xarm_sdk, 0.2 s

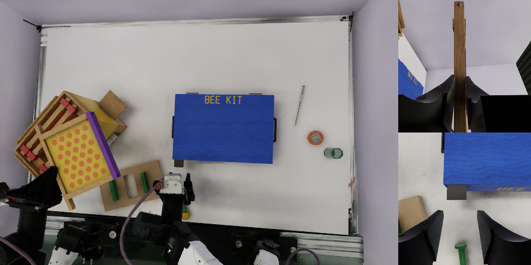R 229 -28 109, 85 3 -53, 2 -100 -4, 48. L 256 226 337, 99 -12 6, -7 -1 100, 14. Camera 327 -194 896, 5 13 -99, 4 -99 -13
right.set_servo_cartesian([229.0, -28.0, 108.6, -175.6, -57.7, -2.8])
right.set_gripper_position(404)
left.set_servo_cartesian([256.4, 226.4, 337.3, 86.3, -1.2, 83.4])
left.set_gripper_position(115)

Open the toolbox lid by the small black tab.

right.set_servo_cartesian([229.5, -22.3, 110.5, -180.3, -59.8, -0.2])
left.set_servo_cartesian([256.4, 226.2, 337.3, 86.3, -1.1, 83.4])
left.set_gripper_position(0)
